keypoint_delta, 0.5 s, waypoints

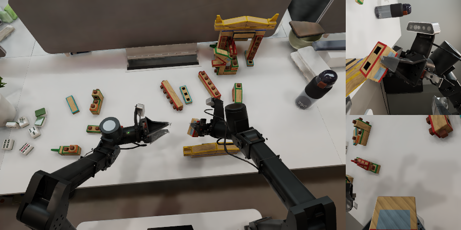R 73 752 340, -69 59 41, 71 67 23, 31. L -40 717 314, 97 6 22, 8 -99 -11, 75. Camera 903, -2 89 46, 100 2 0

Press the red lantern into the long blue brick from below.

R505523563576584490543550409 L500503500501499503498508501
